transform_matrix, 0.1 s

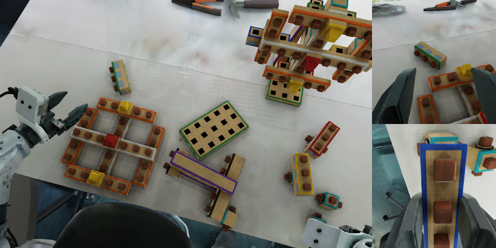R 160 -343 79, 25 -14 -96, 96 -12 27, 31. L 300 276 144, 90 -30 -31, -31 -95 1, 56. Camera 90 -33 687, 37 9 -92, 24 -97 0
right matrix: 0.147 0.957 0.249 0.160 0.984 -0.115 -0.137 -0.343 -0.103 0.265 -0.959 0.079; gripper: 0.031
left matrix: 0.299 -0.313 0.902 0.300 -0.085 -0.950 -0.301 0.276 0.950 0.014 -0.310 0.144; gripper: 0.056

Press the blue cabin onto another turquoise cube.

right matrix: 0.145 0.962 0.230 0.166 0.984 -0.117 -0.133 -0.326 -0.101 0.245 -0.964 0.076; gripper: 0.000
left gripper: 0.055
